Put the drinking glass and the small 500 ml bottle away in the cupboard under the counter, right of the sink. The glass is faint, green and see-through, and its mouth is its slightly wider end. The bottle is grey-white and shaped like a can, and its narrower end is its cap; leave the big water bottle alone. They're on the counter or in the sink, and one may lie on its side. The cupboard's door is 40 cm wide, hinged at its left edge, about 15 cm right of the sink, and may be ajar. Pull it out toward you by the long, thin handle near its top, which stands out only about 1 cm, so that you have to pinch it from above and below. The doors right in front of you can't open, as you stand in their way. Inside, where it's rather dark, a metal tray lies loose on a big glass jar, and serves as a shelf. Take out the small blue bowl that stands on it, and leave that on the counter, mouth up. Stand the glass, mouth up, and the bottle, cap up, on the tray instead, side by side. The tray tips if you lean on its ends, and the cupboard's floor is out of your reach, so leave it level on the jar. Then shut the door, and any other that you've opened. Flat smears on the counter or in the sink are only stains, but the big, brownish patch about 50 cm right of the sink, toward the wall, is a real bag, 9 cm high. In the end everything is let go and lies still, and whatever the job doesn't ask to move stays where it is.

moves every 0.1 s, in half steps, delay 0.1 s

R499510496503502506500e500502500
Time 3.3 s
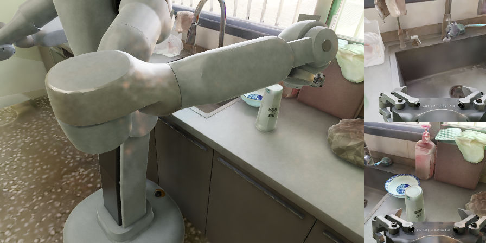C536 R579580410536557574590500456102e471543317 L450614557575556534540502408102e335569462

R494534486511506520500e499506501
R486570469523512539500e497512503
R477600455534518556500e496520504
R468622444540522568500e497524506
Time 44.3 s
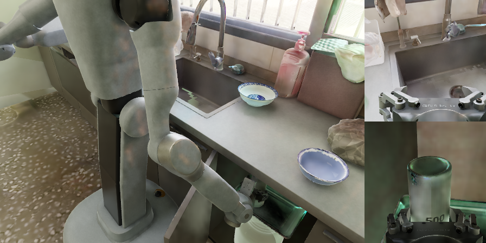C536 R585717427552549570580500440070e492607367 L450614557575556534540502408102e335569462

R497506503
R497506503
R496506504
R497504503
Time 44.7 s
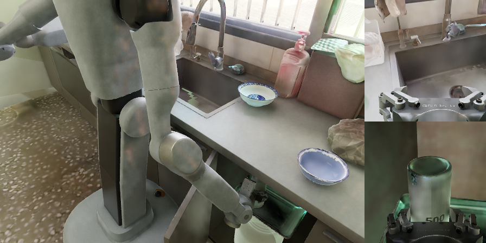C536 R585718427552549570580500440070e493607368 L450614557575556534540502408102e335569462

R497504503
R497506503
R496506501
R494508500
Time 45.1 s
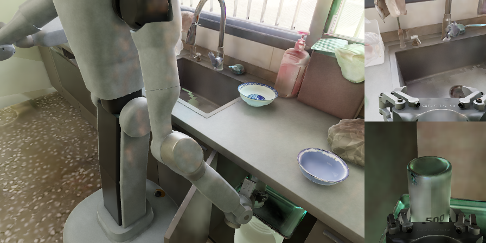C536 R585718427552549570580500440070e494608369 L450614557575556534540502408102e335569462

R500500500
hold
hold
hold
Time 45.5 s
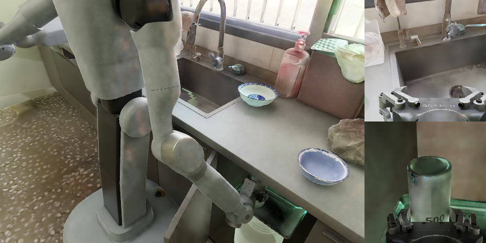C536 R586718427552549570580500440070e494608369 L450614557575556534540502408102e335569462

hold
hold
R499500499501500499532
R500500500501500499532
R500502500500500500529
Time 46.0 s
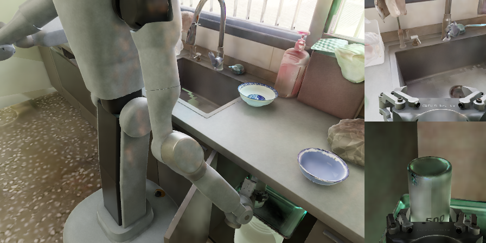C536 R585718427552548570581500441090e494608369 L450614557575556534540502408102e335569462

R500502500500500500511
hold
hold
hold
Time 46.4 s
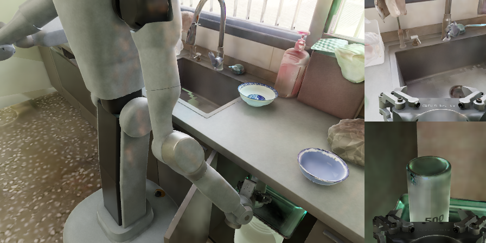C536 R586718427552548570580500441101e494608369 L450614557575556534540502408102e335569462

hold
R493494493
R487488485
R484486476
R486486475
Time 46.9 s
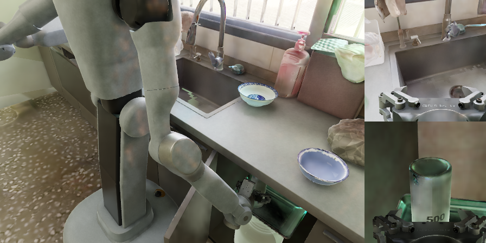C536 R584717426552548571581500441101e492607367 L450614557575556534540502408102e335569462

R486484477
R486486477
R484484476
R486484475
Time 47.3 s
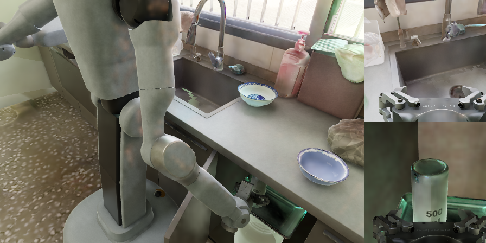C536 R581714422552548571581500441101e488605363 L450614557575556534540502408102e335569462

R484486476
R486486477
R484486476
R486486477
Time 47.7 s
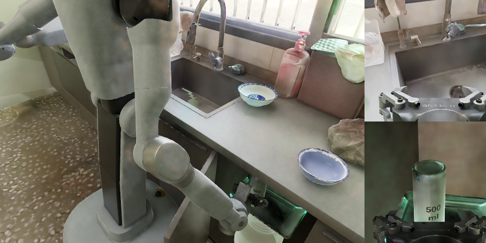C536 R578711417552548571581500441101e483602357 L450614557575556534540502408102e335569462

R462460462499496504500
R437436450497490509500
R426422441494488511500
R429416450496486513500e443422421
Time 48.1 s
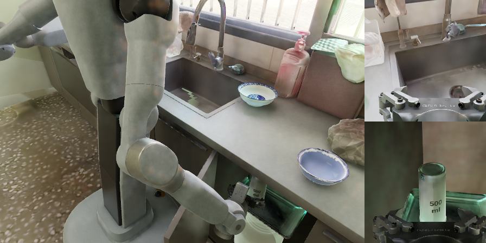C536 R567701408546552572583504444101e475592345 L450614557575556534540502408102e335569462

R429410455497486511500e450416428
R435408452497486511500
R432406458496484513500
R436404459494484514500
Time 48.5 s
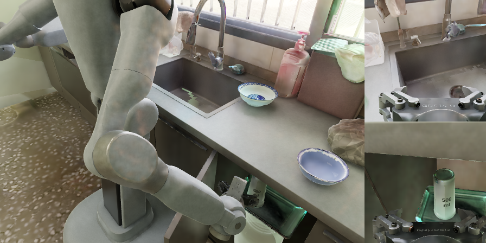C536 R555685400535557575587510451101e467578333 L450614557575556534540502408102e335569462

R439400468496484516500
R445398471496482516500
R449394478496480516500
R456390482494480517500
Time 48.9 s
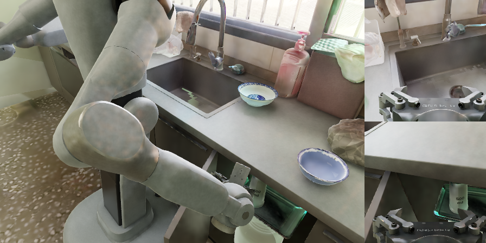C536 R543665393520562576590519461101e464557323 L450614557575556534540502408102e335569462

R465386493494480517500
R470384502494480517500
R484430504496488510500
R496478501
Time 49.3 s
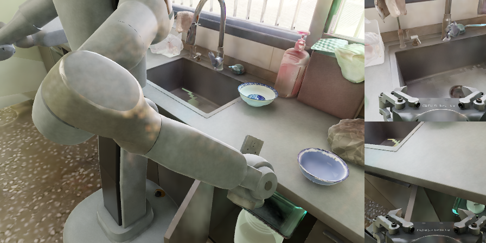C536 R536643392502566575592529473101e466540318 L450614557575556534540502408102e335569462

hold
hold
hold
L499502516503496497500e504506499
L491508555508484491500e513520496
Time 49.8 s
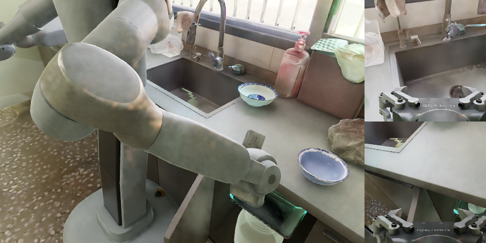C536 R536643392501566575592529473101e466539317 L450614558575556535541503409102e336571462

L478518605515468484500e528540491
L463530635520454480500e541556490
L449544643520446477500e551564491
L439554633518444476500e558566492
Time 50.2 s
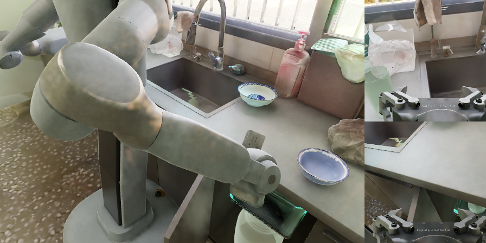C536 R536643392501566575592529472101e466538317 L444617584567538564567508426102e343579461

L434562612515444476500e561564495
L441564582510450479500e557556497
L455558551507462484500e545542500
L473540527503476491500e530526501
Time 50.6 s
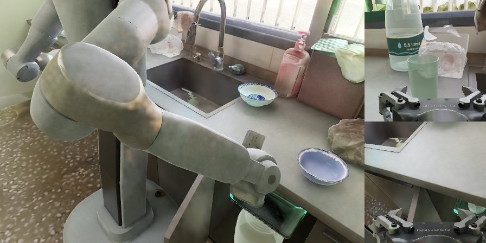C536 R536643392501566575592529472101e466538317 L432627603545522587589502454102e352589460

L489522509499490496500e513510501
L499504501
hold
hold
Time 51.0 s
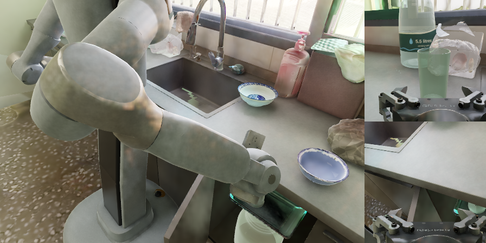C536 R536643392501566575592529472101e466538317 L431630604541521589591500458102e354592461

hold
L506504511
L510506521
L513506527e478498551
L512508525e471492555
L513510524
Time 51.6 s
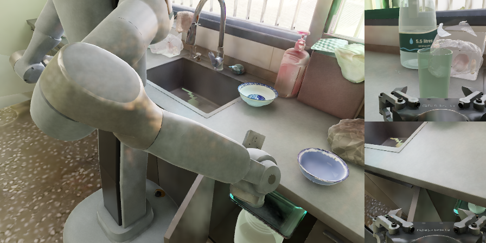C536 R536643392501566575592529472101e466538317 L433631609541521589591500458102e354593466

L513512524
L512506525501500501495
L510508524500500500495e495502537
L509508523499500501478e492498537
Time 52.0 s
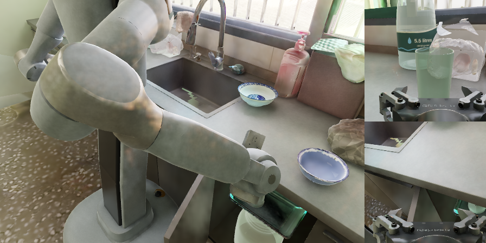C536 R536643392501566575592529472101e466538317 L435632613541521589591500458100e353594472

L509504520500500503480
L506502511500500500460
L501502504500500500460
L500500500500500500460
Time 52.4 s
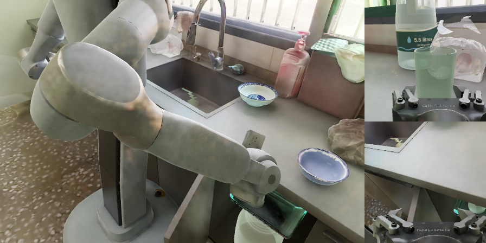C536 R536643392501566575592529472101e466538317 L436633616541521589591500458067e353594477

L500500500500500500460
L500500500500500500460
L501500501500500500460
L500492500
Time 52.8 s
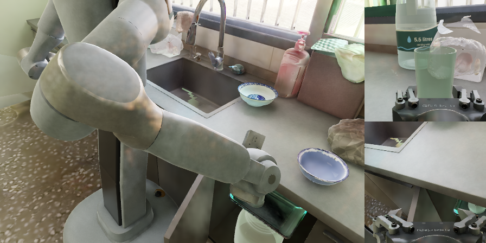C536 R536643392501566575592529472101e466538317 L436633616541521589591500458063e353594477

L500484500
L500462500
L500442503
L501452504
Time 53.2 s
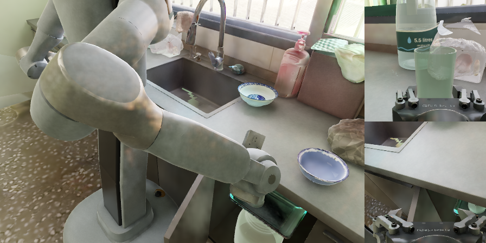C536 R536643392501566575592529472101e466538317 L436629615540523589591500459063e352593477

L503476503e490492507
L499494501
L501494501
L501494501
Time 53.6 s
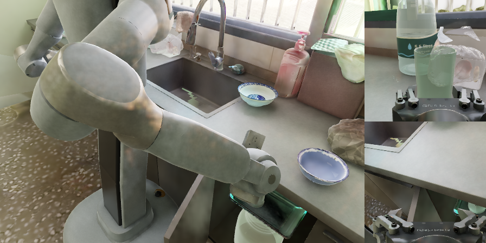C536 R536643392501566575592529472101e466538317 L436626616540522589591500458063e350592477

L501494501
L501494501
hold
hold
hold
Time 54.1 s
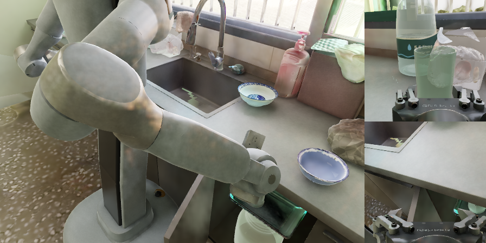C536 R536643392501566575592529472101e466538317 L436626616541522589591500458063e350592478

hold
L546500473500514500490e497498503
L658502397499548501490e494496511
L767502289497584500490e492494520
L684500342496558499490e494496514
L667492308496560499490e494496514
